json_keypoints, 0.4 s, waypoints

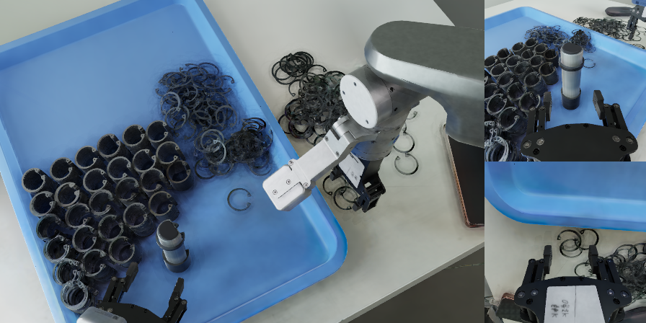R 413 -177 42, 0 1 -100, 96 26 0, 46. L 343 107 82, 80 -55 -25, -57 -82 0, 53. Camera 134 57 801, 42 -12 -90, -28 -96 0
{"right": {"points": [412.9, -178.1, 161.9, 380.6, -185.5, 41.9, 444.6, -168.1, 41.9]}, "left": {"points": [247.8, 173.5, 111.8, 322.5, 77.3, 82.0, 364.1, 137.3, 82.0]}}

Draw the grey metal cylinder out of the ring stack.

{"right": {"points": [414.2, -179.3, 153.5, 382.7, -187.7, 33.4, 446.0, -170.2, 33.6]}, "left": {"points": [247.6, 173.5, 112.0, 322.6, 77.6, 82.3, 363.7, 137.1, 82.2]}}
